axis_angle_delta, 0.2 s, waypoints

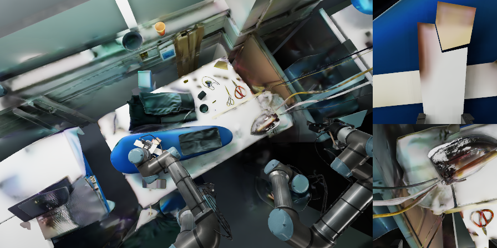R 375 -367 426, 49 -2 -87, 0 100 -2, 88. L 396 614 179, -1 1 -100, -65 -76 0, 39. Camera 391 354 1364, 12 -3 -99, -22 -98 0

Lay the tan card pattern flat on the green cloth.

left position: -0.1 -0.9 2.1; rotation: 0.13 -0.03 -0.99 4.0; gripper: 2.0
